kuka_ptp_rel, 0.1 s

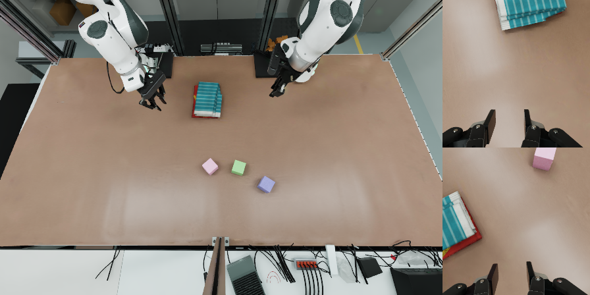R joints 41 -22 -10 -154 6 145 -33, 367 -269 240, 13 23 -97, 87 -49 0, 40. L joints 10 -31 -40 -143 -37 117 97, 331 251 292, -7 -23 -97, -96 29 0, 40. Camera 824 29 937, -33 -2 -94, 0 100 -2

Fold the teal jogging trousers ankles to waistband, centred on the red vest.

R: GRIP(40.2)
L: GRIP(40.2)
